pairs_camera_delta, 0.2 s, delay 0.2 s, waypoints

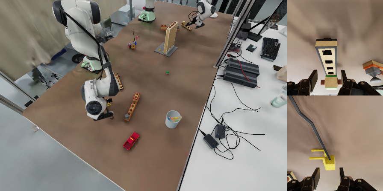R -293 46 942, -19 -2 98, -95 27 -18, 43. L 541 -858 1575, -37 -8 93, -85 44 -30, 50. Camera 850, -1 -58 -82

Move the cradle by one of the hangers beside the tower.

R: position x=-1 y=-1 z=+1 rotation rx=+0.0 ry=+0.4 rz=-0.6 grip=+1 | L: position x=+0 y=+0 z=+0 rotation rx=-0.2 ry=+0.1 rz=-0.2 grip=-1
